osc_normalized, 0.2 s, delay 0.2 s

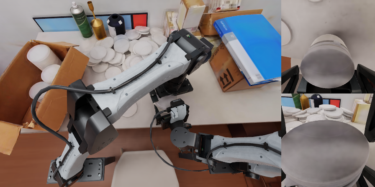R 229 -52 69, 93 25 -28, 27 -96 3, 88. L 246 -46 126, -3 0 -100, 25 -97 -1, 97. Camera 57 64 590, 40 -2 -92, -5 -100 1

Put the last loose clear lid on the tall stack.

[0.002, -0.001, 0.025, 0.010, -0.001, 0.000, -0.54, -0.001, 0.002, -0.002, 0.000, 0.000, 0.000, -1.00]
